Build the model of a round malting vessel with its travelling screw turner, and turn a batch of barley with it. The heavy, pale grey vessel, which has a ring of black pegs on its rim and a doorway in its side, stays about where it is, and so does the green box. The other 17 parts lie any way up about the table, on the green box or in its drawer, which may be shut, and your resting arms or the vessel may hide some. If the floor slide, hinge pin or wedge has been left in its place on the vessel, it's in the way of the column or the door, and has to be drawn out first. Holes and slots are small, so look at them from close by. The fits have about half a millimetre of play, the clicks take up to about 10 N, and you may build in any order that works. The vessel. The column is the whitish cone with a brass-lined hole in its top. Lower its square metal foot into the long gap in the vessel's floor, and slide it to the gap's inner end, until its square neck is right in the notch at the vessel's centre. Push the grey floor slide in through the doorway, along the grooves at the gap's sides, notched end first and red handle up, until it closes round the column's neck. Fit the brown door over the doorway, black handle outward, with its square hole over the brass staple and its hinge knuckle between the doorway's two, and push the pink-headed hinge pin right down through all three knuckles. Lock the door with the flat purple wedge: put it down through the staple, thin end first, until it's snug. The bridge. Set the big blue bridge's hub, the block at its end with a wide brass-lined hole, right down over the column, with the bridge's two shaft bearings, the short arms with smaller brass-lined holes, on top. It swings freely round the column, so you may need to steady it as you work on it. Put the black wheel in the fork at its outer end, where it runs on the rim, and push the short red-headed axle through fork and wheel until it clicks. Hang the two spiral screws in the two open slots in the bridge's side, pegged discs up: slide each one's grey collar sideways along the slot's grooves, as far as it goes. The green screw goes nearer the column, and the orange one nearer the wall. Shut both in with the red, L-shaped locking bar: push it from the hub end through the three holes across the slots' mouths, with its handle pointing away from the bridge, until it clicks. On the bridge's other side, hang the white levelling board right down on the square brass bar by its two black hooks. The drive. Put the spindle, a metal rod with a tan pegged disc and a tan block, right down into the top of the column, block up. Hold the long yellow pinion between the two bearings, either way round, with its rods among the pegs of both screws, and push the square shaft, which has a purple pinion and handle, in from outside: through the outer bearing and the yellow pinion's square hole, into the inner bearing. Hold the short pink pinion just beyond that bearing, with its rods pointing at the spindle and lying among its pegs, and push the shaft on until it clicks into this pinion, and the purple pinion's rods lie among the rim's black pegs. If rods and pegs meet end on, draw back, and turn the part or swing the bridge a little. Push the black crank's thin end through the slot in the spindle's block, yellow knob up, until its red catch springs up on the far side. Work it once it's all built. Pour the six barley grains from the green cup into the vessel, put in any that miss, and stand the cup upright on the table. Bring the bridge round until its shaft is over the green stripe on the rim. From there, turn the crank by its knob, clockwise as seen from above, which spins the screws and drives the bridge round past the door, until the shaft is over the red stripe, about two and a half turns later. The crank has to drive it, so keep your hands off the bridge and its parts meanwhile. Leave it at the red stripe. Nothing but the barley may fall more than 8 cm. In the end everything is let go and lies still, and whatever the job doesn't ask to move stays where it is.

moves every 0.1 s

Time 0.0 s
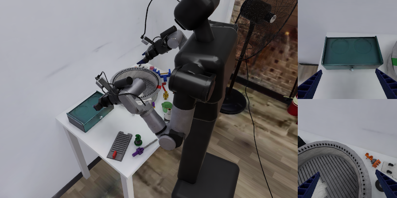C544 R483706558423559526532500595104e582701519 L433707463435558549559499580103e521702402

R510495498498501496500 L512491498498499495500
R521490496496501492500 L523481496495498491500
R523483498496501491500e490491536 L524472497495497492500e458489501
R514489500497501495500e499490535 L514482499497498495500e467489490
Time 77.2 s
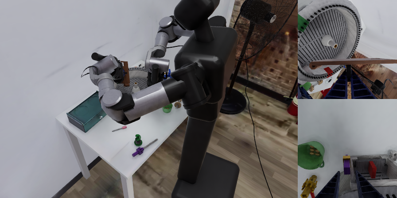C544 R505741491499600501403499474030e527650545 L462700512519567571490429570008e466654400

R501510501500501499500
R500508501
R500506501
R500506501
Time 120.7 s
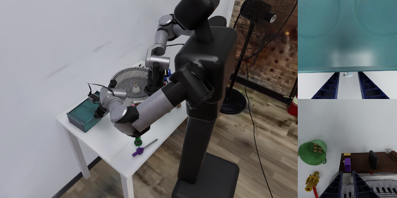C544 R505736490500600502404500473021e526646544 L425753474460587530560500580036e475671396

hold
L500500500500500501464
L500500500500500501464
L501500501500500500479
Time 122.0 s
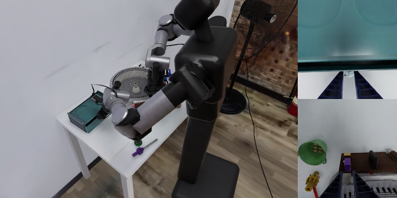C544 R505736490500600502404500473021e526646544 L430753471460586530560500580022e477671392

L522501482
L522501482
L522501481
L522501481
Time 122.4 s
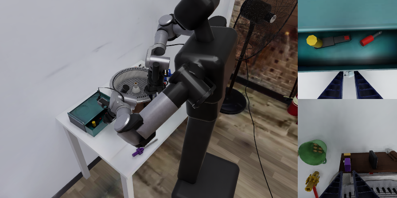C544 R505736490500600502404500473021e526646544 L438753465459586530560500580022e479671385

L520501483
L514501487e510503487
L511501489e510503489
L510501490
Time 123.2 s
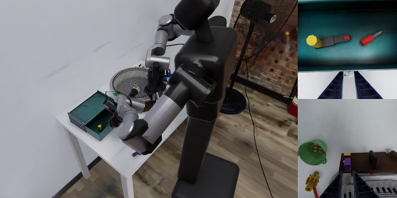C544 R505736490500600502404500473021e526646544 L448753458460586530560500580022e484671376

L503501494
L504501494
L504501494
L504501494
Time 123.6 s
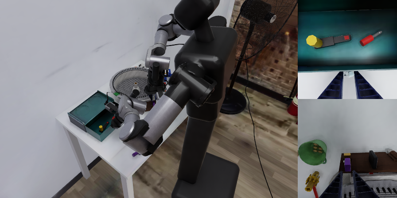C544 R505736490500600502404500473021e526646544 L450753457460586530560500580022e485671375

L502501495
L501501496
L500501497
L499501497
L499501497
L499501497
L499501497
L499501497
L500501498
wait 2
L499500499500499500514
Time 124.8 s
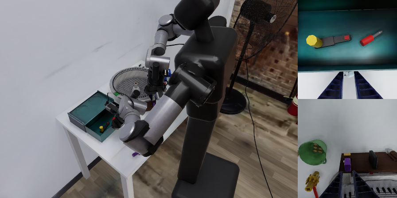C544 R505736490500600502404500473021e526646544 L450753456460586530560500580023e486671374

L499500499500499500509
L499500500500500500506
L500498503
L500498503
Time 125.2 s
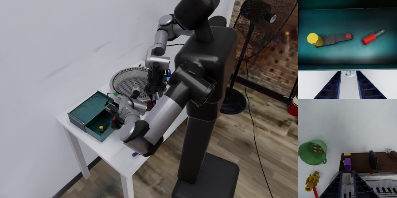C544 R505736490500600502404500473021e526646545 L450754455460587529559501580030e486671374

L500499502
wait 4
R507493512499508499500 L504490498
R513487524498516498500 L509480494
R509491516499510499500 L506486495
R510493515499510499500 L507487495
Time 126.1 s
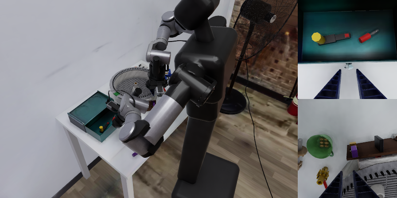C544 R509732497501600500401501489021e531644552 L453748454460586530560501580030e485668372

R514491522498516498500 L510481492
R516493528498519497506 L506486495
R516496527498518497506 L502496498
R516498527499518498500
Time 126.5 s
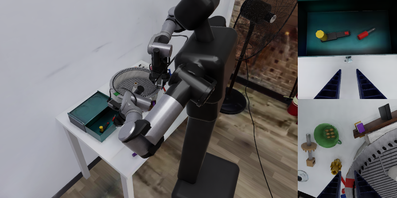C544 R515729509504600498401504516026e541641562 L455744452460586530560501580030e485665369

R516499527499519498500e529502521
R517501527499519497505e531503520
R517502528500519497505
R516502528500518498506
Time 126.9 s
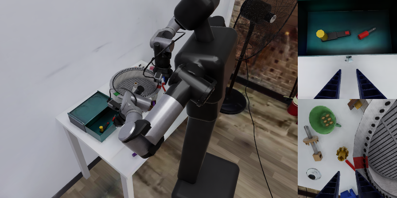C544 R522729521506600496410507543031e553641569 L455744452460587530560501580030e485665369

R516503527500518498500
R516504528500519498500
R516504528500519498500
R516505529501519497500
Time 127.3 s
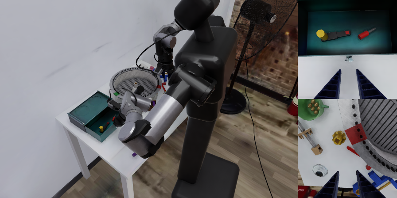C544 R528731533508600495426509566034e565638574 L455744452460587530560500580030e485665369

R516506528501519497500
R516508528502519498506e526500506
R516508529502519498506e525500504
R516509530502519498505
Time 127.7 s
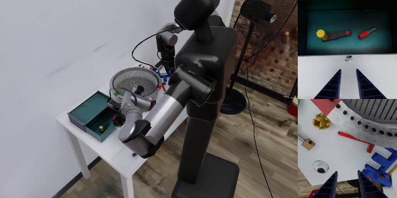C544 R535733545510599495447509584039e575636576 L455744452460587530560500580030e485665369

R515510530503519498500
R516511529503519498505
R518513529503519497500
R512509518502511498500
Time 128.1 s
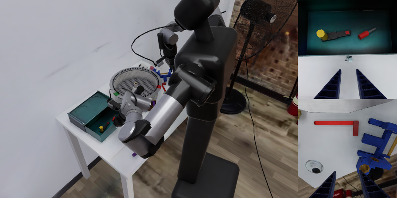C544 R540737557511599497470506595044e581635577 L455744452460587530560501580030e485665369

R510510516502510499500
R511513519503512499500
R513514520503512498500
R510512514502509498500
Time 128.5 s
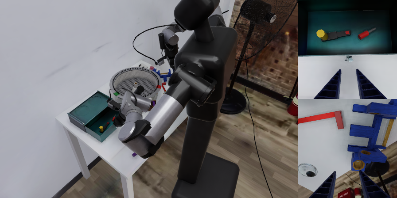C544 R544742564512599499486503599044e584635577 L455744452460587530560501580030e485665369

R508510512502507498500
R506509509501506499500
R505509506501504500500
R505507505501504499500
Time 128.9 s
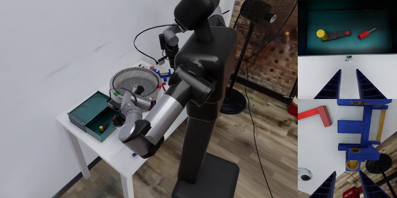C544 R546745568513599500494501600044e584636577 L455744452460587530560501580030e485665369

R505506504500503499500
R504505503500502499500
R504505502500502499500
R504505502500503500500
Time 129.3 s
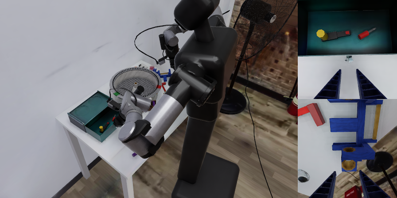C544 R547746570514599500497500600044e584637577 L455744452460587530560501580030e485665369

R504505502500503500500
R504503502
R502502500
R502502499
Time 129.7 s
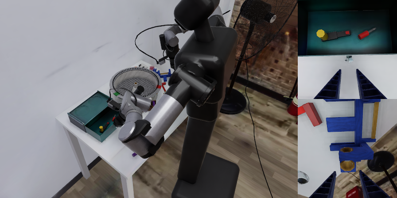C544 R548747571514599500499500600044e585637577 L455744452460587530560501580030e485665369

R502502499
R502502499
R501501499
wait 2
R502509499
R503515500
R503514500
R502511501500500499500
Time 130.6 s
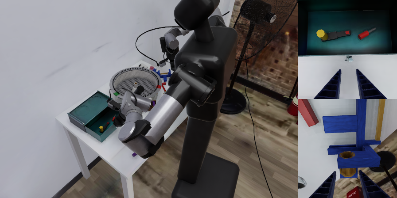C544 R549752570514599500499500600044e584640576 L455744452460587530560501580030e485665369

R502510500
R501508500
R501506500
R501506501
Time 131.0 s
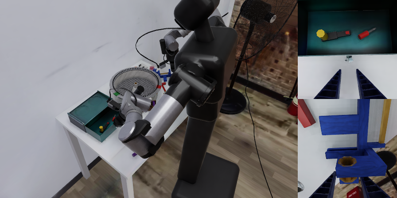C544 R549755570515599500500500600044e583642576 L455744452460587530560501580030e485665369

R501506501
R501506500
R500506500
R500504500
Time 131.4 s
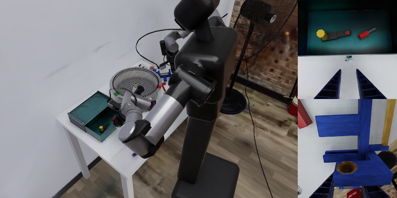C544 R549757571515599500500501600044e583643576 L455744452460587530560501580030e485665369

hold
hold
R500500500500499500460
R500500500500499500460
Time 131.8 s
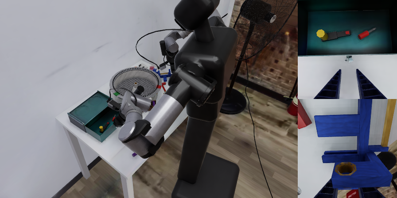C544 R549758571515599500499500600033e582644576 L455744452460587530560501580030e485665369

R500500499500500500468
R500500499500500500468
R500500500500500500468
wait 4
R500487500 L498493511504499494500
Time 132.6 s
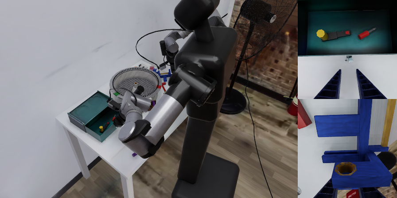C544 R550757570515599499499501600034e583643576 L455744453462587530559498580030e485665370

R500475500 L496486521508497487500
R497465502 L489482522508497489500
R496463501 L490485518506497491500
R496462502 L493487517506498490500
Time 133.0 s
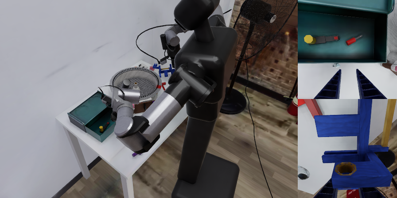C544 R550744570516599499499501600034e586635577 L454738461477590538554480582030e481662372

R496462502 L493487517506498491500
R496462502 L493488516505497491500
R497462502 L495488518506498491500
R497475502 L494492512504499495500
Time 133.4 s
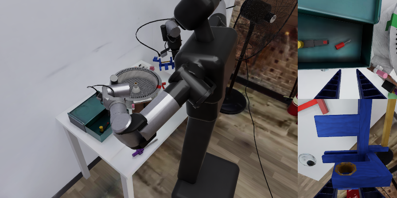C544 R550730570515599499499501600034e590627576 L453733467488589543548467581030e478660375

R485480499500494502490 L494491513505498493500
R476477495498489502490 L496487519507497489500
R476481495498491503490 L493487517506497492500
R474490495499490503490 L494488517505498491500
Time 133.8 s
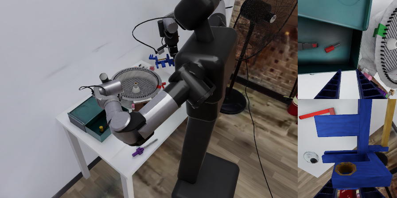C544 R543723568514599499486503599034e587626576 L452729473499587550540455580030e476661379

R468495492498486503490 L495486520506498488500
R471496494498489503490 L493488516505497492500
R473495495499489503490e485513500 L493489515506497491500e498509514
R468495492498486503490e481515500 L496486520507497487500e497510519
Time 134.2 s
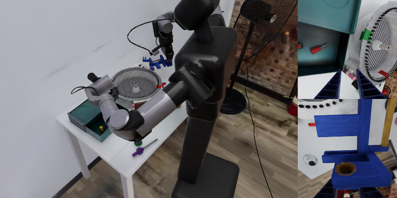C544 R532722565511599498467505594034e580630577 L451724480511581557529443577030e474663385

R474497492498489503490 L494489516505497491500
R474496493499489502490 L494489516506498491500
R468495491499485503490 L495486520507498488500
R474495492499489503490 L494489516505497491500
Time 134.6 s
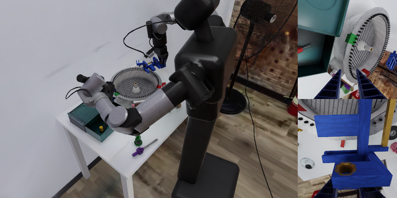C544 R521722561508600497450507586034e572634576 L449719487521574564517433572030e473665392

R476495492500490502490 L495488516506497491500
R469495488499485503490 L496486520507497488500
R475496490499489503490 L495489516505498491500
R477496492500489502490 L495489516505498491500
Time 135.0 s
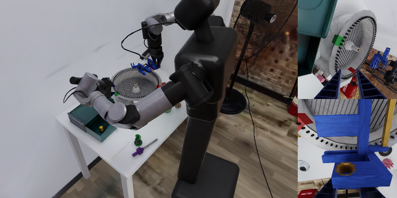C544 R512721557506600497437506577034e565636574 L448715493528566570505427568030e472666399

R471495488500484502490 L495485521507497487500
R478496489500490502490 L495489516505498491500
R479496490500490502490 L496497505502499497500
R473496486500484502490
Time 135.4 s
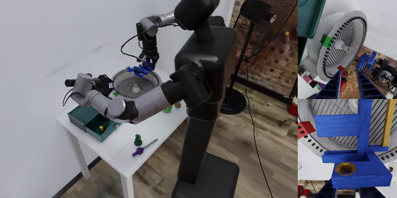C544 R502720552505600497421505561034e556638571 L447711498533558574494422563030e470666406

R479496489500489502490
R480496490500490502490
R474496485500484502490
R480495487500489502490
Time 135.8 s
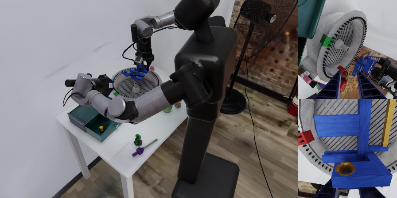C544 R492719546503600497411504545034e548639567 L447711498533558574494422563030e471666406

R482496489501490501490
R476496484501484501490
R472494476501481502490
R474494479501482502490
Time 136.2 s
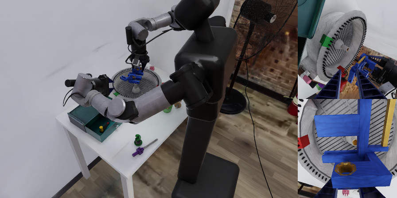C544 R483718538502600499402502522034e540640562 L447711499534558575494422563030e471666406

R479507482501485502490
R484517489501490502490
R491518492501493500490
R495516497
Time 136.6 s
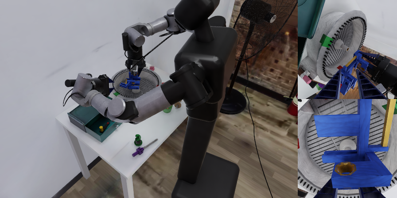C544 R478724533500600500400500507034e535643557 L447711499534558575494422563030e471666406

R498515499
R500513501
R499510500
R499508501
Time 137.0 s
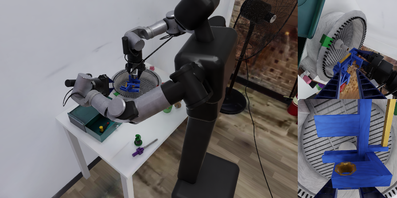C544 R478729533501600500400501507034e535645556 L447711499534558575494422563030e471666406

R499506501
R499505501
R499505500
R499506501
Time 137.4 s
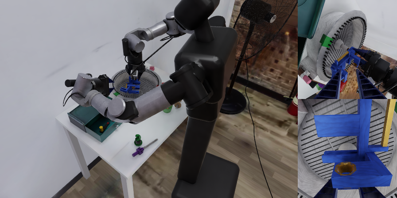C544 R478732533501600500400501507034e535647556 L447711499534558575494422563030e471666406

R499505501
R499502501
hold
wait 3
R499501500
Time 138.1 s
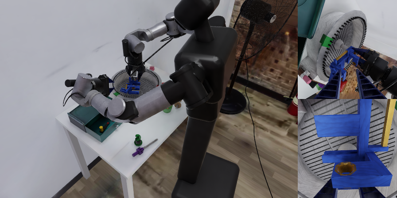C544 R477733533501600500400501508034e535647555 L447711499534558575494422563030e471666406

R499503501499500501490
R499503500
hold
hold
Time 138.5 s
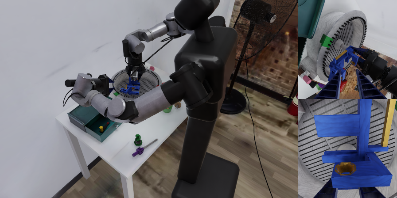C544 R477734533500600500400500507034e535648556 L447711499534558575494422563030e471666406

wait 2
R500502501
R500504501
R501505501
R501506500
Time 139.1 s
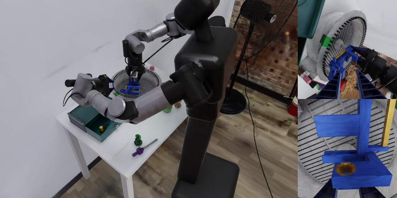C544 R477735534499600499400499508034e535648556 L447711499534558575494422563030e471666406

R501507499
R501506500501500500490
R501504500
R501502500
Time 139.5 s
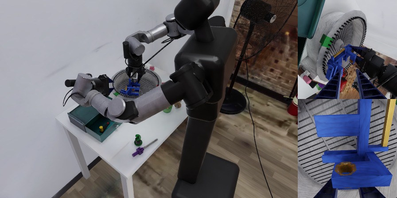C544 R477737534499600500400499508034e535649555 L447711499534558575494422563030e471666406

hold
hold
R501505500
R501509500
R500510500
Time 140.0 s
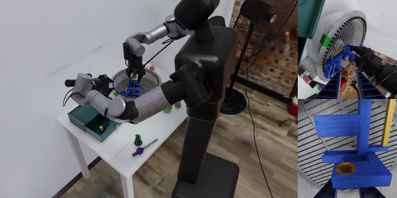C544 R477739534499600500400499508034e535650555 L447711499534558575494422563030e471666406

R500509500
R501507500
R501506500
R500507500
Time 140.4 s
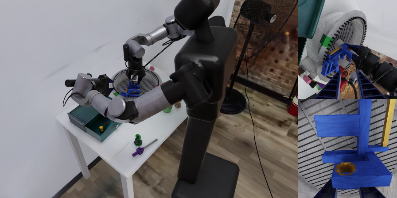C544 R477742534499600500400499508034e535651554 L447711499534558575494422563030e471666406

R500507500
R501505500e498496499
R501503500e498495500
hold
